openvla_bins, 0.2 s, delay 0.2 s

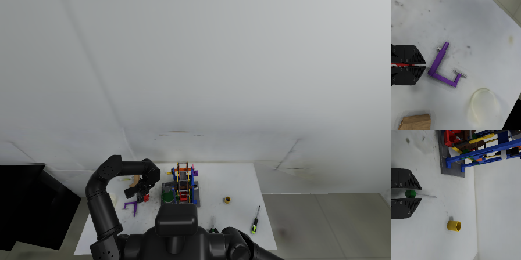R 111 627 1029, -3 -35 94, 100 5 5, 16. L -380 478 1130, -32 74 59, -55 -65 52, 4. Camera 1232, 2 -67 -74

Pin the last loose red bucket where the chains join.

127 108 134 145 129 105 0 141 113 132 150 142 139 0
